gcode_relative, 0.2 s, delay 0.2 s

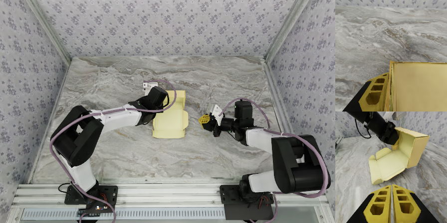R 284 -143 93, 36 85 -39, 92 -39 0, 0. L 399 71 79, 74 -1 -67, 0 -100 2, 5. Camera -112 -3 855, 50 1 -86, 0 -100 -1

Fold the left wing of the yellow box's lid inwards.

T1 G91 G1 X0.4 Y0.4 Z0.9 A0.3 B-0.2 C0.2 S0.0
T2 G91 G1 X0.1 Y-0.3 Z1.1 A-0.3 B0.0 C0.0 S0.0
